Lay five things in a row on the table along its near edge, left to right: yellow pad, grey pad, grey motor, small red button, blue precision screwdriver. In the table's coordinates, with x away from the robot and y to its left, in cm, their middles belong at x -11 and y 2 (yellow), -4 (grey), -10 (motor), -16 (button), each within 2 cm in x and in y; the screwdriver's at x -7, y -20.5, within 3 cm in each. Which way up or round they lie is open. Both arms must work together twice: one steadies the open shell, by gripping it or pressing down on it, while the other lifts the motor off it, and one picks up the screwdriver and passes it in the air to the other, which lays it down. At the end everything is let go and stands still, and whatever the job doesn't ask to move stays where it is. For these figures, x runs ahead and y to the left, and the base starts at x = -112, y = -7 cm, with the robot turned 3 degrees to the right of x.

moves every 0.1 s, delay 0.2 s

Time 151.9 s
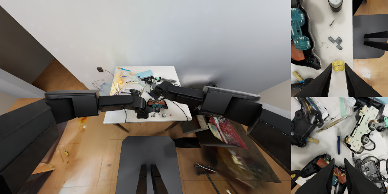C560 R512634331481593531574493567025e591570289 L496644295519598499493500400033e414569289

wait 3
R499506503500500501500 L500500500
R497512504499500502500 L500501500
R498515503
R495512502498500501500 L501501500
R495508502
R497505501
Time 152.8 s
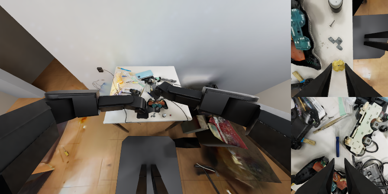C560 R512638333479593531574494567025e590572288 L497644295519598499493501400033e414569289

R497505500 L500502500
R495506499 L499503500
R494507500 L499503500
R495507500 L499503500
R497505499
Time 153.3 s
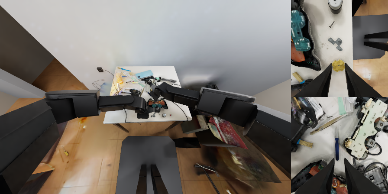C560 R511641335479593531575495566025e588573289 L497644295519598499492501400033e414569289

R497503498
R497501497
R496500497
R496500497
R496500497
R497500498
R498500499
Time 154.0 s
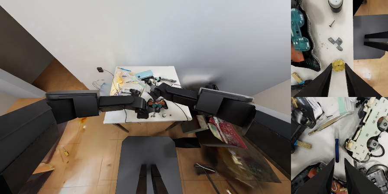C560 R511643335479593531575495566025e587573289 L497644295519598499493501400033e415569289

hold
hold
R499503499
R500505499
R501508498
R502509498 L500501500
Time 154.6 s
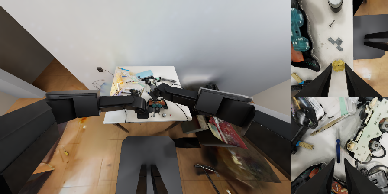C560 R510643335478593530575496567025e587573289 L497645295519598499493501400033e415569289

R502508498
R501506498
R501505499 L500501500
R501503499500500500495 L500501500500500500521
R501503499500500500495 L500501500500500500521
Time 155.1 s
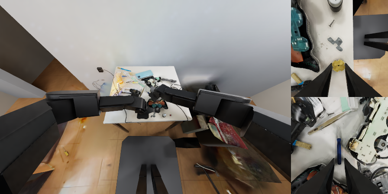C560 R510645334478593530575496566025e586575288 L497645295519598499493501400033e415569289

R501502499500500500490 L500500500500500500514
R502502500500500500490
R502501500500500499492
R502501500500500499495
R501500501500500500495
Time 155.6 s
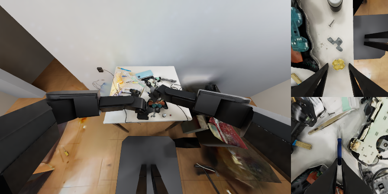C560 R510646334477593530575496567010e586575288 L497645295519598499493500400052e415569289

R501500500500500500495
R502501500500500499495
R502500500500500500505
hold
R502501500
hold
R501489500 L500489500
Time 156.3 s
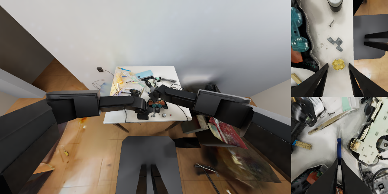C560 R510646334477593530575496567008e586575288 L497645295519598499493501400052e415569289

R501477500 L499477500499500499500
R500464498499502503500 L501473501498495495500
R500454498500503507500 L499476505498491494500
R501450499501504509500 L494480508497488494500
R501462496500507513500 L494479505496486493500
